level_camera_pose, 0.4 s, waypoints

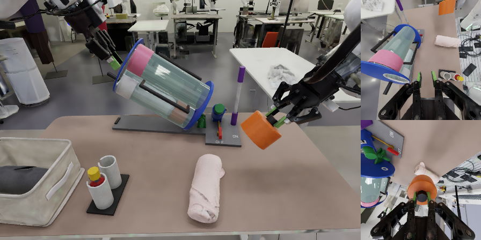R 257 321 465, -67 74 -7, 37 25 -90, 33. L -195 197 596, 49 87 4, 8 0 -100, 34. Camera 568, -1 57 82, 100 2 0
R564580366433574493537525410033 L451549399549587504508500400034

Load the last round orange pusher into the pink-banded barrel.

R538568366407538501509525404000 L461553390574565485514463408035
